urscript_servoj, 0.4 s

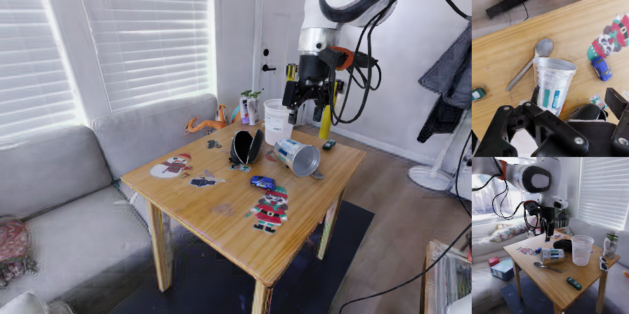R joints -5 -7 -4 -112 8 102 14, 508 -43 156, -4 15 -99, 41 91 12, 88. Camera 314 556 410, 48 -71 -51, -82 -57 1
servoj([-0.0838, -0.1199, -0.0675, -1.9619, 0.1393, 1.7835, 0.2452])
rq_move(1)

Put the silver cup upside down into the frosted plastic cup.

servoj([-0.1295, 0.0965, -0.1101, -1.8310, 0.1666, 1.8664, 0.2604])
